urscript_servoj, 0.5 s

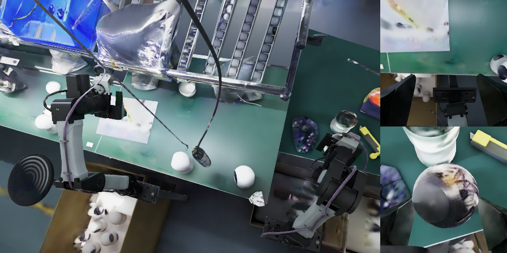R joints -18 122 34 58 0 0, 403 -474 83, 83 -28 -49, -31 -95 0, 87. L joints 12 85 110 -87 5 10, 272 391 438, 47 1 -88, 1 -100 -1, 87. Camera 54 -184 1259, 24 29 -92, 26 -94 -23
servoj([-0.3171, 2.1252, 0.5976, 1.0087, 0.0066, 0.0010]) # right
rq_move(0) # right
servoj([0.2091, 1.4856, 1.9207, -1.5243, 0.0914, 0.1816]) # left
rq_move(0) # left

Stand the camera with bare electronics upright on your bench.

servoj([-0.3171, 2.1272, 0.6184, 1.0087, 0.0066, 0.0010]) # right
